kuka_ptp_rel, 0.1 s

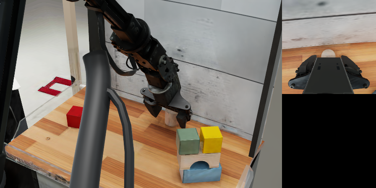R joints -4 25 24 2 17 0, 382 -35 26, 42 -5 -91, -11 -99 0, 55. Camera -136 -258 436, 74 40 -54, 48 -88 0

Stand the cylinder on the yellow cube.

PTP_REL {A1 -0.02, A2 0.58, A3 -0.25, A4 0.08, A5 -0.31, A6 -0.08}
GRIP(56.0)
